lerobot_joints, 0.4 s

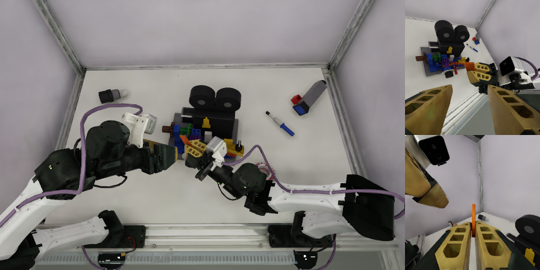R joints 69 73 31 54 18 1, 185 45 303, 61 77 20, 79 -61 -9, 5. L joints -54 52 76 -58 0 -35, 152 100 350, 49 -67 -56, -46 -74 48, 57. Camera -159 -4 966, 49 2 -87, 0 -100 -2
{"right_j1.pos": 69.3, "right_j2.pos": 73.3, "right_j3.pos": 31.2, "right_j4.pos": 54.5, "right_j5.pos": 17.8, "right_j6.pos": 0.8, "right_grip.pos": 5, "left_j1.pos": -54.1, "left_j2.pos": 51.6, "left_j3.pos": 76.3, "left_j4.pos": -58.3, "left_j5.pos": 0.3, "left_j6.pos": -35.3, "left_grip.pos": 61}

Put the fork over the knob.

{"right_j1.pos": 68.8, "right_j2.pos": 71.9, "right_j3.pos": 30.2, "right_j4.pos": 57.5, "right_j5.pos": 14.4, "right_j6.pos": -0.7, "right_grip.pos": 0, "left_j1.pos": -55.0, "left_j2.pos": 52.5, "left_j3.pos": 78.3, "left_j4.pos": -55.2, "left_j5.pos": -2.2, "left_j6.pos": -35.4, "left_grip.pos": 60}
